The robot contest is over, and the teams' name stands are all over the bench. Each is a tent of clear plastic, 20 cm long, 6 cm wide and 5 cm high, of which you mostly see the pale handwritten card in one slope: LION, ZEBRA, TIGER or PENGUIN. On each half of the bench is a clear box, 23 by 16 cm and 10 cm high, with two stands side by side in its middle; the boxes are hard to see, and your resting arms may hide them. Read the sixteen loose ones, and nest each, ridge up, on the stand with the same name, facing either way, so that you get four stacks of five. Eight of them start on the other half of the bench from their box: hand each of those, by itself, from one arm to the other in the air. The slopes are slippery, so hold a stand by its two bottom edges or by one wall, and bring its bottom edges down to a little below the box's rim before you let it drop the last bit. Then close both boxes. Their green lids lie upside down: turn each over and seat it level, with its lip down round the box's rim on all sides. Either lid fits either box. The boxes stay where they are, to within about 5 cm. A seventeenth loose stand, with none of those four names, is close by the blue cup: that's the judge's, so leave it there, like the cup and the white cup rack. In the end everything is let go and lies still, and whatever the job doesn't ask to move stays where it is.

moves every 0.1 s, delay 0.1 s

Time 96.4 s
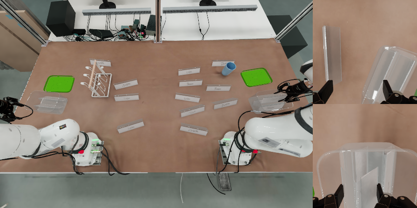C569 R724713344480598497516500401061e660574295 L272697303502600500475501597089e360566257

R512507510 L497501460500504503500
R510507508 L497504459500504503500
R508506505 L497506456500504503500
R504503503 L497505462499504503500
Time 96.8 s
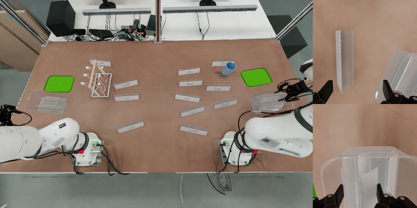C569 R727715347481598497515500401061e661575297 L272699292502600500474500597089e362566252

L497510472499504503500
R499497500 L497513481499504503500
R498496499 L497515486499504502500
R497496498 L496516487498504502500
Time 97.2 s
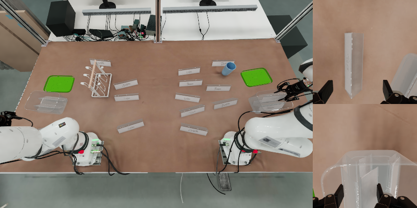C569 R728716347481598497516499401061e662577299 L272702284502600502473499596089e362566250

R497496498 L494516488498504502500
R496496498 L493514490498504502500
R496496499 L493513492498504501500
R496496499 L493512493498504501500
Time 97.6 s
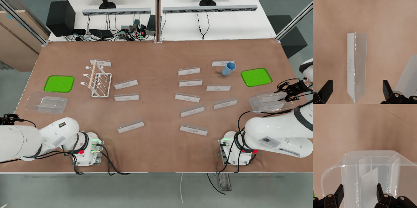C569 R728716347481598497516500401061e662577299 L273706281501600501474499596089e361566251

R496496499 L493512494498503501500
R496497498 L493512495498503501500
R496498498 L493509496499503501500
R497499498 L493506498499503501500
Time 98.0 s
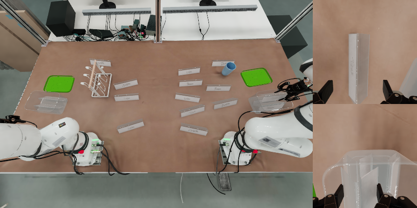C569 R728715348481598497516500401061e662576299 L273709280501600501473499596089e359566253

R498500498 L493504499499503501500
R498501498 L494502500499504501500
L494502500499504501500
L494502500499504501500
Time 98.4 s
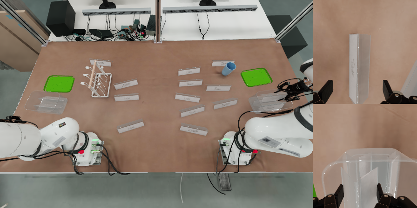C569 R727715347481598497515500401061e662576298 L272710279500600501474500596089e359566255

L495502500
L496502500
L496501500
L496499500
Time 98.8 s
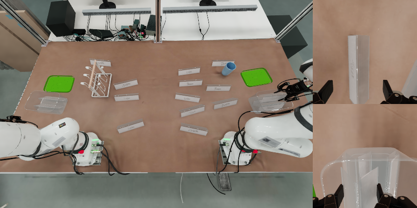C569 R727715347480598497515500401061e662576298 L272710279500600500476500597089e358567255

L497498499
L498498499
hold
hold
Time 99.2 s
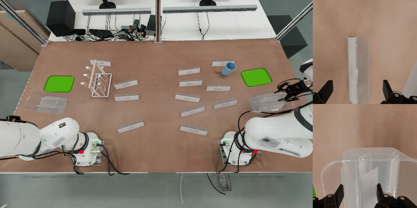C569 R727715347480598497515500401061e662576298 L271710279499600500477500597089e357567256

hold
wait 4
R501500500500500500514 L499507498
R501500500500500500509 L496515496
R501500500500500500509 L491527493
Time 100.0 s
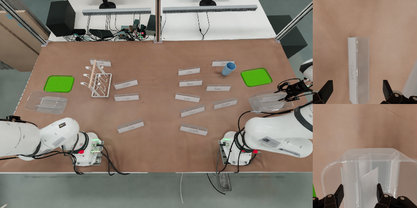C569 R727715347481598497515500401062e662576298 L271711279500600500477500597089e356567257

R501500500500500500507 L485537491
R501488500 L480543489497501501500
R501475500 L477547487495501501500
R500464500 L476547488494501501500
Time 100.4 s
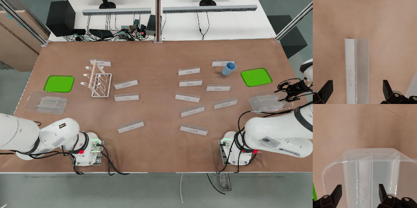C569 R727714347481598498515501401069e661575297 L269719278501600505476495597089e350569268

R499457498 L476547489494501501500
R499466497 L482535489495501501500
R499469497497501500500 L488525490497500501500
R499473496496502500500 L492515493
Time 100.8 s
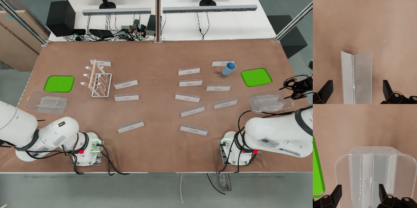C569 R728704348481598500517504402069e659572292 L264731276502600501477500597089e339576283

R499476497496502500500 L495509496
R500482497496502500500 L497505497
R500483497496502500500 L498504497
R501485497495502500500 L498504497
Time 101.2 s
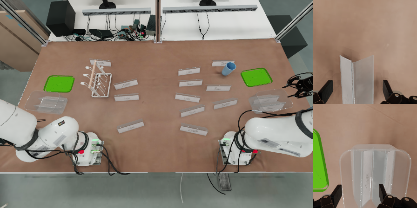C569 R727698348481598501517504402069e657570288 L263734276502600500477500597089e336578286

R501485497495502500500 L498504496
R501486497495502500500 L498505496
R502486497496502500500 L498505496
R502486497496502499500 L498505496
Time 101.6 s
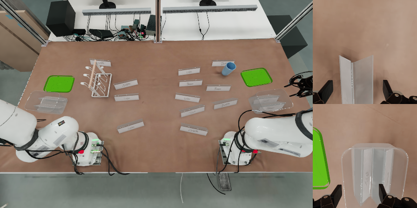C569 R727695348481598500517504402069e656570286 L263734276502600501477500597089e335578285

R502486497496502499500 L498505496
R501488497495502500500 L498505496
R500491497495502500500 L499504496
R501494497495502500500 L500503497
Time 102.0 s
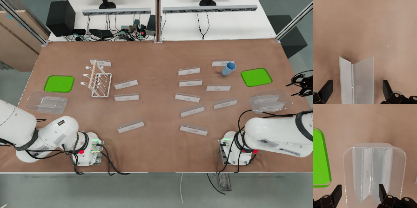C569 R727692348481598501517504402069e655569285 L262735276501600500477500597089e335579286

R502496497496502499500
R502497497496502499500
R502497497496502499500
R501497498496502500500
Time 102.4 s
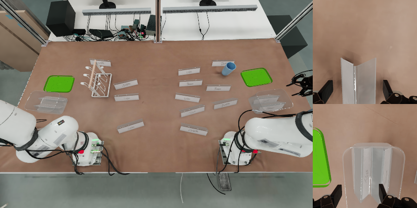C569 R727691347481598499517503401069e655569285 L262736275500600500477500597089e334579286

R501498499
hold
R502501500
R501502500
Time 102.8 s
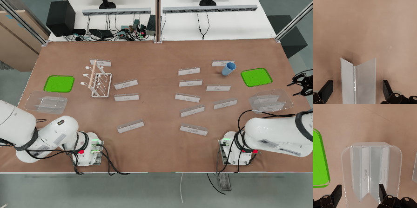C569 R727690347481598497515500401069e655569285 L262736275500600500477500597089e334579286

R501502500
R501502500
R501502500
R501502500
R501502500
R501502500
R501502500
R501502500
R501502501
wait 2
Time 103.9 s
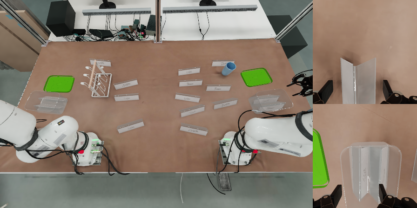C569 R727691347481598497515500401069e655569285 L262736275500600500477500597089e334579286

hold
hold
hold
hold
R500500500501500500519 L500499500500500500460
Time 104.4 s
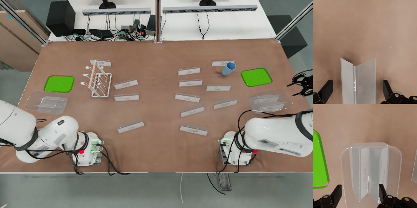C569 R727691347481598497515500401069e656569286 L262736275500600500477500597089e334579286

R500500500501500500519 L500499500500500500460
R500500500501500500519 L500499500500500500460
R500500500501500500507 L500499500500500500460
L503499500499500499460
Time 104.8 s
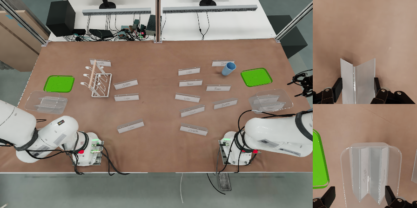C569 R727691347481598497515500401088e656569286 L262735275500600500477499597060e334579285

L503499499499500499460
L502499499499500499460
L501499499
L501499498
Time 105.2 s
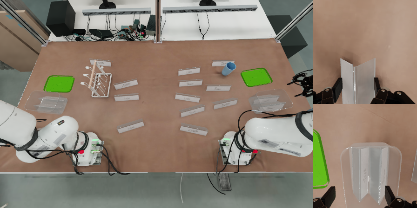C569 R727691347481598497515500401088e656569286 L262735275500600501477499597060e334579285

L501499498
L501499498
L501499498
L501499499
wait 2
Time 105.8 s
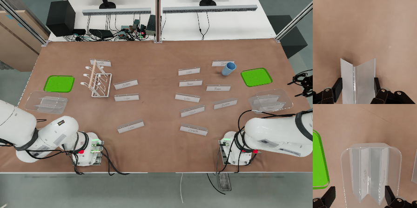C569 R728691347481598497515500401088e656569286 L262735275500600500477500597060e335579285

L501485499
L500470499
L500456501
L501459505
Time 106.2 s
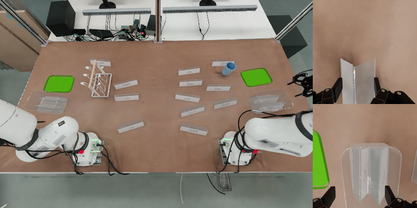C569 R728691347481598497515500401088e656569286 L262731273501600497477503597060e337577284

L506457510504500501490
L509457513504501501490
L510453516503501501490
L508461516504501501490
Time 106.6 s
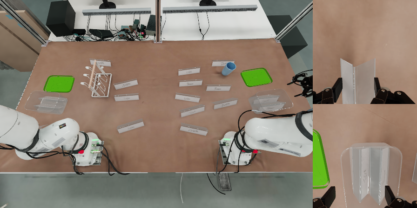C569 R727691347481598497515500401088e656569286 L263719274501600496478504597060e346571274

L508460519505501501490
L509459520504501501490
L509455521503501501490
L506460520503501502490
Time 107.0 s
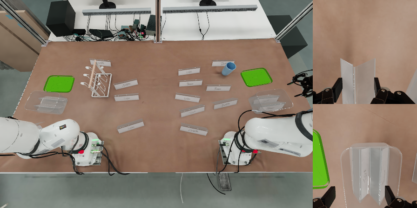C569 R728691347481598497515500401088e656569286 L267708278502600497479503598060e355567259

L506457520504501502490
L506455519503502502490
L507452518502502502490
L503457514
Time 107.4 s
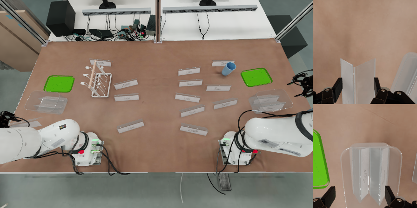C569 R728691347481598497515500401088e656569286 L270698285502600499481501598060e362567248

R491498504 L503455514
R482497509 L503453514500501503490
R474496513 L504449516
R476496513 L502456513
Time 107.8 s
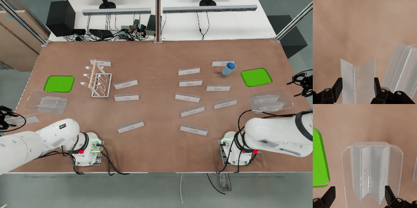C569 R726691348481598498516501401088e655569285 L274688290502600501482500598060e368568240

R469495516 L506459516499501503490
R464495518499503499500 L510462519
R458494521498504499500 L515462524499502502490
R465495517498504499500 L511467521
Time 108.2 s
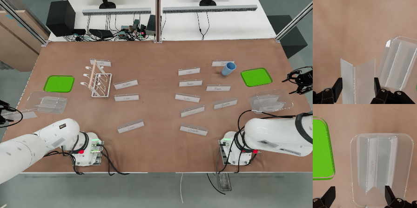C569 R717689352480598498517502401088e652568283 L279679296502600500484500599060e372569235

R464495516498503499500 L514473525
R464495516498503499500 L519478530500501502490
R461495517498503498500 L525481536
R467495515498503498500 L523485533
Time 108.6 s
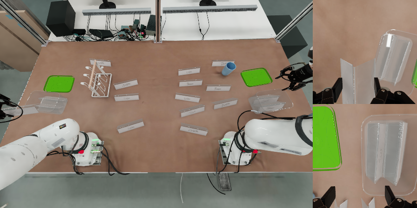C569 R706688358479598498516502401088e649567280 L284673302500600499486501599060e375570233

R465495515499503498500 L528489535502501500490
R464495515499503498500 L531491536503501499490
R460495517498504498500 L536492539503502499490
R466495514498503499500 L531492534503501499490
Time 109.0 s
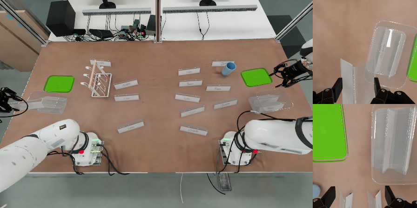C569 R696687363480598498515502401088e647566278 L291672310499600497487502599060e376570233

R465495515498503499500 L533492534503501499490
R463495515499503499500 L535492534503501499490
R459495516499504499500 L539493537503501498490
R464496514499504499500 L533493532503501499490
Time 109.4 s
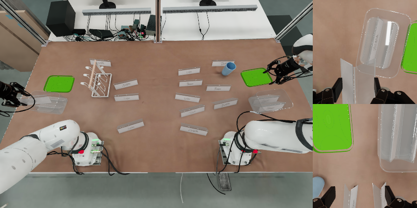C569 R685685367480598498515501401088e645566277 L300672319499600498489502599060e376570233

R462495513499504499500 L535493532
R461495514499504500500 L537493533502501499490
R457494515499504500500 L541493536503501498490
R464495513499503499500 L535493531503501498490
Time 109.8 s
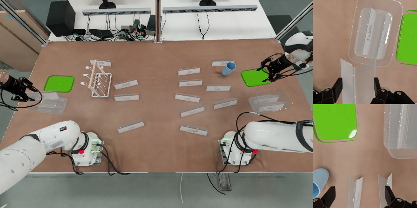C569 R674684372480598498514501401088e643565275 L309672326499600498491502600060e376570233

R462495513499503499500 L536494530503501498490
R460496513499504499500 L538494530502501498490
R456495513500504500500 L543494533
R462496511500504500500 L537495529
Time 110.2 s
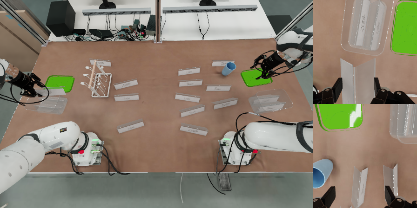C569 R663683376480598498513501401088e641565275 L319671334499600498492502600060e376570234

R461496510499504500500 L539496529502501499490
R460495510499504500500 L540497530502501498490
R455495511499504499500 L545497532502502498490
R462495510499503499500 L538497529502501498490
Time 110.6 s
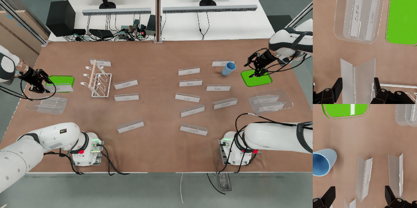C569 R652681379480598498512501401088e640565274 L329670340498600498494502600060e375569234

R460495509499503499500 L539498530
R459495509499504500500 L541499531502501498490
R455494511499504500500 L545500534502501498490
R462495509499504500500 L538500532501501498490
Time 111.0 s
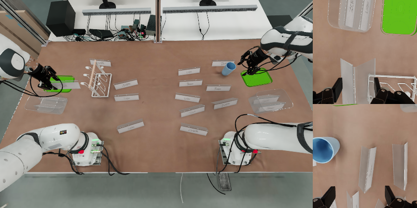C569 R640680381480598498511501401088e638565274 L340670345498600499496501600060e375569235

R461494510499503500500 L540501533501501497490
R459494510499504500500 L542500535501501497490
R454493512499504500500 L546499538501502497490
R461493511499504500500 L540498535501501497490
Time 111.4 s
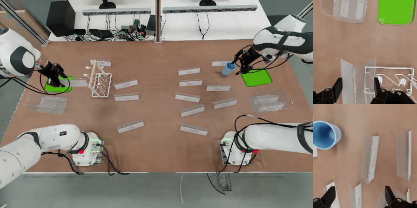C569 R629679383480598499510501401088e636565274 L351670350498600499497501600060e375569237

R459493511499503500500 L542499535501501497490
R458493511499503500500 L545499535501501497490
R453494511499504500500 L550499536501502497490
R460495511499503500500 L544500533500501497490
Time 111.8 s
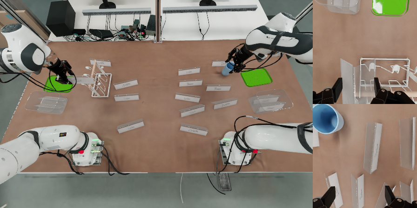C569 R618678384480598499510501400088e635565274 L361670355497600500499500600060e375567241

R458496510499503500500 L546500532500501496490
R456496511498503500500 L548500532500500496490
R452496511498504500500 L553500533500500496490
R458498511498504500500 L547501530500500496490
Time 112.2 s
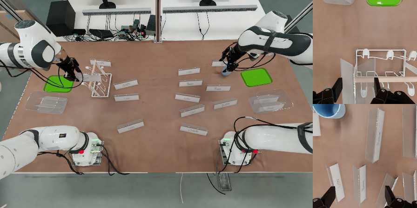C569 R606676385480598500509502400088e634565274 L372670360497600500500500600060e375566245

R456499511498503500500 L550501530500500496490
R455501512497503500500 L552502530500500496490
R450501512497503501500 L557502530500500495490
R457502513497503501500 L551502527500500495490
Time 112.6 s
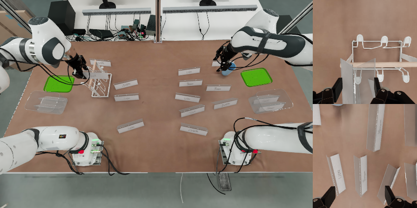C569 R595673385480598501508502400088e632565274 L382670364496600500500500600060e375566250

R455502512497503501500 L553502526500500495490
R453502511497504500500 L555502526500500495490
R448501510498504500500 L560502526500500495490
R455502510498503500500 L554502524499500495490
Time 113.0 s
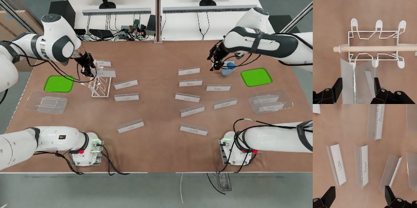C569 R584672385480598501507502400088e631566276 L394669368495600500500500600060e376565255

R454502509498503500500 L556503523499500495490
R454502508497503500500 L557503522499500495490
R450502508497503499500 L562503522499500495490
R457503508497503499500 L554503520499500495490
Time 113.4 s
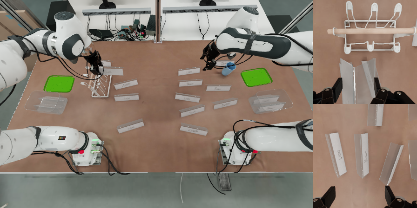C569 R572671384479598501506502400088e629566278 L406669372495600501500499600060e378565260

R455503507498503499500 L556504519499500495490
R455503507498503498500 L557504519498500495490
R451502506498503498500 L561504519498500495490
R459503507498502498500 L553504517498501496490
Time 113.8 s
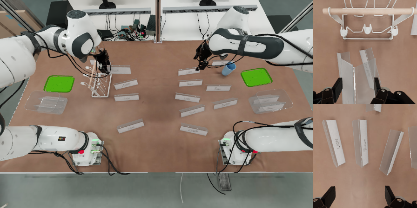C569 R559670383478597501504502400088e627567281 L418669374497600501499499600060e379565266

R458503507498502497500 L554504516498501496490
R457504507499502497500 L555504515498501497490
R452503506499503497500 L559503515
R458504506498502497500 L551503514
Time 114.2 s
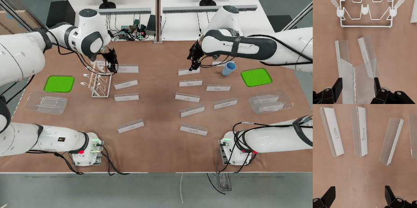C569 R548668382478597501504502400088e625568284 L431669376498600501499499600060e381566272

R456504506498502498500 L553504513
R455504506498503498500 L553506513498501498490
R451504505498503497500 L558506513498501498490
R458504506499503497500 L551506511497501498490
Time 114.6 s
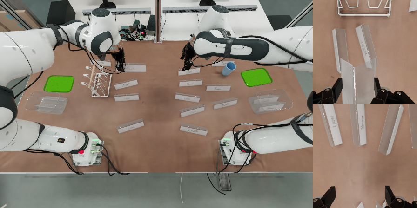C569 R536667380477597501503501400088e622569287 L443669378498600502499498600060e383568278

R456509505498502497500 L552511510497501498490
R456514505498503497500 L552516509497501498490
R453518505498503497500 L556520508497500498490
R459517506498503497500 L549518507497500497490
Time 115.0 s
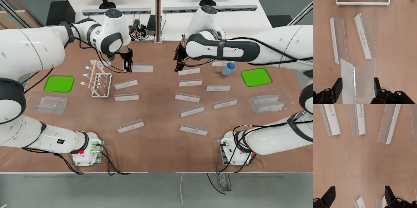C569 R525667379477597501502501400088e618571291 L454672379498600502499498600060e386570285

R465528507499502498500 L550522506497501497490
R471537509499502498500 L549526506498501497490
R475543509499502498500 L550528506498501497490
R478541509499502498500 L547526506498500496490
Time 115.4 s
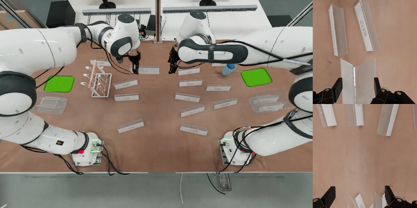C569 R517673378477597500502501400088e614574296 L465677378497600501499499600060e390573292

R481535509499502498500 L545520506498500496490
R484528509500503497500 L541514508498500496490
R487523508500503497500 L538509508499500496490
R489517508500502497500 L532507507498500496490
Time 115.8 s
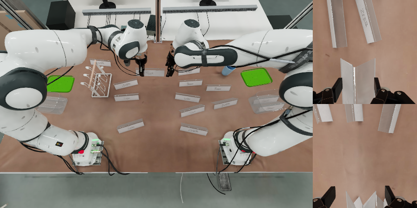C569 R513681378477597500502500400088e612577300 L473682378497600501499499600060e393576297

R490514508500502498500 L529506506498500497490
R491513508500502498500 L526505506498500497490
R492513508500502498500 L525505505498500497490
R492513507500502498500 L524505504498500497490
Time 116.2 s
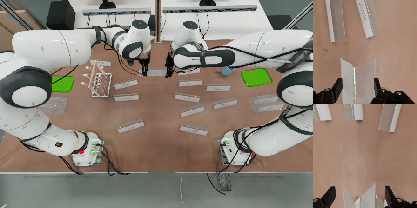C569 R513683378477597500502500400088e611577301 L478683379498600502499498600061e395578299

R492514507500502497500 L524505504497501498490
R492514507500502497500 L524505504497501498490
R492514507500502497500 L522505504497500498490
R492513507500502498500 L519506504497500498490
